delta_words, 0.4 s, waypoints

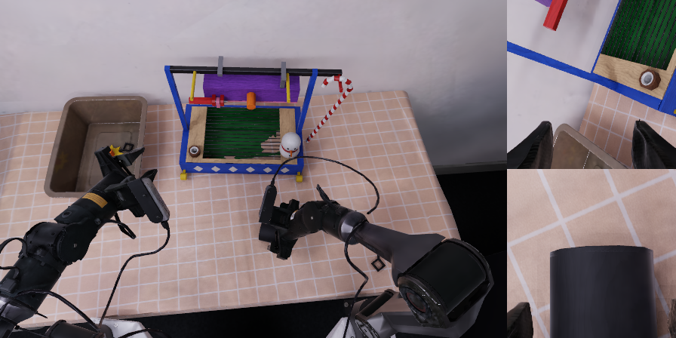R 72 821 215, -32 94 8, 26 0 97, 73. L -205 587 291, 31 49 82, 36 74 -57, 45. Camera 856, 2 90 43, 100 -2 0

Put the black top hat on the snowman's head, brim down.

R right 1 up 1 near 1 tipaway 0 open 1 L right 0 open 3
